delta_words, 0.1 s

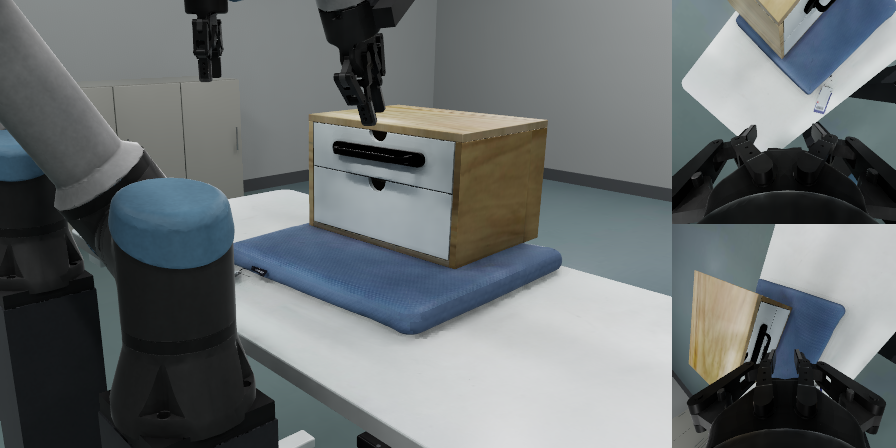R 50 103 962, 24 91 33, -36 40 -84, 30. L -225 77 1233, 1 100 1, -1 1 -100, 85. Camera 396, 0 28 96, 100 0 0

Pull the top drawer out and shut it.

R left 18 down 14 away 40 tipaway 8 cw 9 tipright 3 close 1 L right 0
